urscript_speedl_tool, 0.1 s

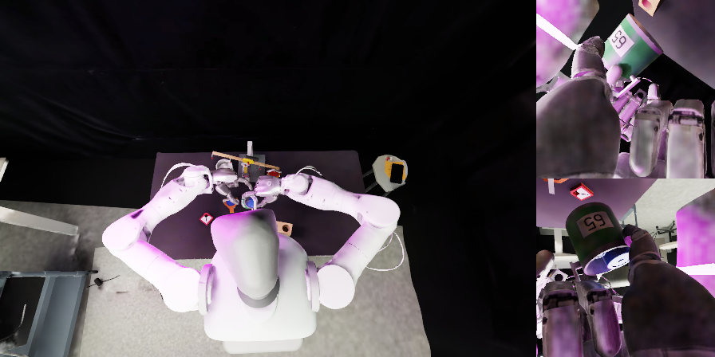R -53 1021 296, -52 83 -18, 82 42 -40, 57, tips -48 -65 196, -46 -140 201, -24 -81 96, -2 -80 90, 17 -88 80. L -99 1022 319, 56 64 -53, 64 7 76, 77, tips -52 56 188, -53 150 194, -24 86 93, -4 87 86, 15 92 76. Camera 1267, 1 93 36, 100 -2 0

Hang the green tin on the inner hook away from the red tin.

speedl(in_tool([0.000, 0.000, 0.000, 0.00, 0.00, 0.00]), a=5) # right
rq_move(219) # right
set_thumb([0.000, 0.000, 0.000]) # right
set_index([0.000, 0.000, 0.000]) # right
set_middle([0.000, 0.000, 0.000]) # right
set_ring([0.000, 0.000, 0.000]) # right
set_little([0.000, 0.000, 0.000]) # right
speedl(in_tool([0.004, 0.003, 0.120, 0.00, 0.00, 0.00]), a=5) # left
rq_move(41) # left
set_thumb([0.000, 0.000, 0.000]) # left
set_index([0.000, 0.000, 0.000]) # left
set_middle([0.000, 0.000, 0.000]) # left
set_ring([0.000, 0.000, 0.000]) # left
set_little([0.000, 0.000, 0.000]) # left
